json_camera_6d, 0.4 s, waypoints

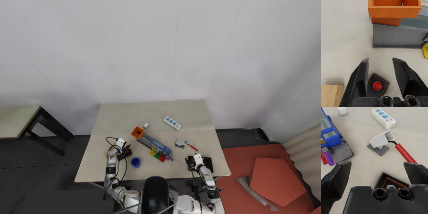R 222 366 942, -34 -30 89, 92 -32 24, 81. L -260 295 1023, 42 -16 89, 86 38 -34, 35. Camera 1093, -3 -65 -76
{"right": {"position": [0.222, 0.366, 0.942], "rotation": [-0.209, -0.898, -0.386, 0.916, -0.318, 0.243], "gripper": 0.081}, "left": {"position": [-0.260, 0.295, 1.023], "rotation": [0.288, -0.909, -0.300, 0.859, 0.384, -0.339], "gripper": 0.035}}

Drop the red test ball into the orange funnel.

{"right": {"position": [0.222, 0.366, 0.942], "rotation": [-0.208, -0.898, -0.386, 0.916, -0.317, 0.244], "gripper": 0.080}, "left": {"position": [-0.290, 0.369, 1.053], "rotation": [0.360, -0.917, -0.170, 0.825, 0.399, -0.400], "gripper": 0.036}}
